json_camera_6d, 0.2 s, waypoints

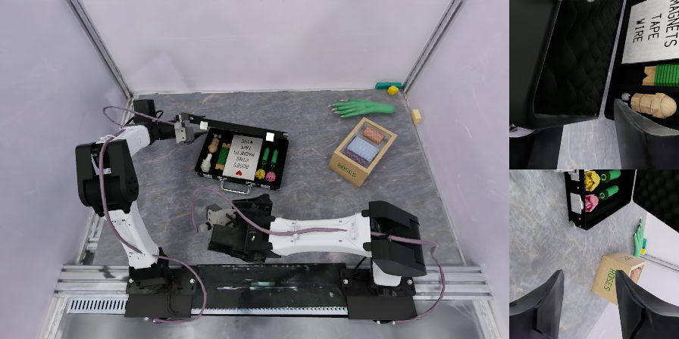R 19 99 774, -5 -43 90, 11 -90 -42, 49. L -175 -150 929, 93 -17 33, 9 97 25, 46. Camera 859, -3 -49 -87
{"right": {"position": [0.019, 0.099, 0.774], "rotation": [-0.993, -0.079, -0.091, 0.110, -0.899, -0.425], "gripper": 0.049}, "left": {"position": [-0.175, -0.150, 0.929], "rotation": [0.356, 0.201, -0.913, 0.088, 0.965, 0.247], "gripper": 0.046}}

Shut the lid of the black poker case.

{"right": {"position": [0.019, 0.099, 0.774], "rotation": [-0.993, -0.079, -0.090, 0.110, -0.898, -0.426], "gripper": 0.050}, "left": {"position": [-0.170, -0.120, 0.930], "rotation": [0.389, 0.404, -0.828, 0.038, 0.891, 0.452], "gripper": 0.040}}
